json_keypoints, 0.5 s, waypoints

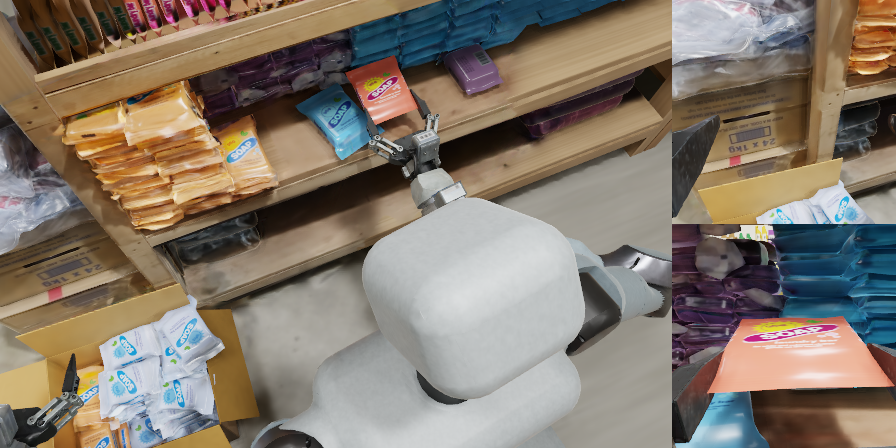R 466 -221 648, 98 -9 20, -10 -99 5, 91. L 300 455 686, 89 -37 -26, -39 -92 -2, 101. Camera -57 180 1458, 39 -22 -90, -49 -87 0
{"right": {"points": [349.4, -210.2, 624.4, 472.2, -166.1, 645.4, 460.7, -276.2, 651.1]}, "left": {"points": [193.0, 499.0, 717.3, 276.5, 398.8, 684.7, 323.6, 510.7, 687.2]}}

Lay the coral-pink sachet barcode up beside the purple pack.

{"right": {"points": [280.0, -350.0, 620.6, 398.4, -314.2, 639.3, 395.5, -382.9, 655.7]}}
